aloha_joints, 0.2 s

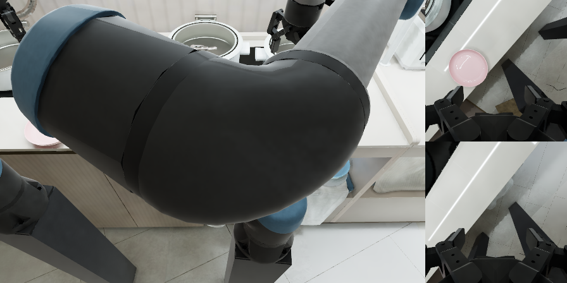R joints -208 -113 117 -93 -88 17, 350 -352 895, 1 4 -100, -70 -71 -3, 85. L joints -204 -116 117 -89 -91 18, 326 325 915, -2 0 -100, -68 -73 2, 85. Camera -243 -224 1323, 59 6 -80, 10 -99 0
[-3.566, -2.030, 2.037, -1.560, -1.584, 0.320, 1.00, -3.622, -1.981, 2.039, -1.623, -1.537, 0.298, 1.00]

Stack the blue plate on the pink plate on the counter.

[-3.566, -2.030, 2.037, -1.560, -1.584, 0.320, 1.00, -3.721, -1.857, 2.069, -1.776, -1.499, 0.271, 1.00]
